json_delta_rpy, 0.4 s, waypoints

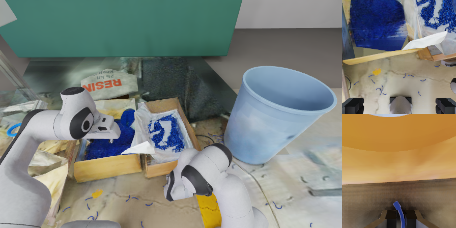R 368 -85 13, 27 5 -96, 16 -99 0, 9. L 332 305 535, -2 2 -100, -1 -100 -2, 78. Camera -59 -25 1099, 71 0 -71, -1 -100 -1

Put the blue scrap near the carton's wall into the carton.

{"right": {"position": {"x": 0.0, "y": -2.0, "z": 4.0}, "rotation": {"roll": -0.5, "pitch": -0.2, "yaw": 0.0}, "grip": 0.00}, "left": {"position": {"x": -0.1, "y": 0.0, "z": 0.0}}}
